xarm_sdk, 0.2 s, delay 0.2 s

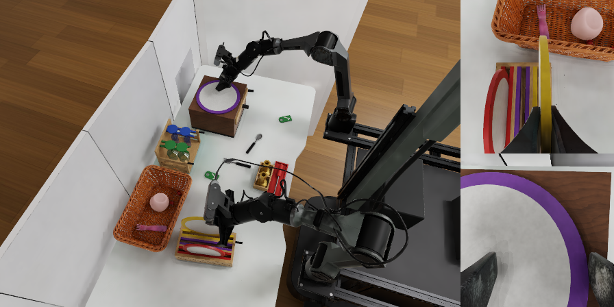R 520 -307 151, 56 22 -80, 13 -98 -18, 68. L 352 294 210, 64 11 -76, 17 -99 0, 6. Camera 206 568 1107, 15 -50 -85, -96 -29 0
right.set_servo_cartesian([519.7, -307.2, 151.0, -167.6, -34.9, 0.7])
right.set_gripper_position(576)
left.set_servo_cartesian([352.3, 294.0, 210.4, 180.0, -40.1, 9.6])
left.set_gripper_position(50)

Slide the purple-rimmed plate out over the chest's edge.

right.set_servo_cartesian([511.1, -274.0, 150.8, -168.2, -34.4, 1.8])
right.set_gripper_position(573)
left.set_servo_cartesian([353.8, 293.6, 192.0, 179.7, -39.8, 10.2])
left.set_gripper_position(4)
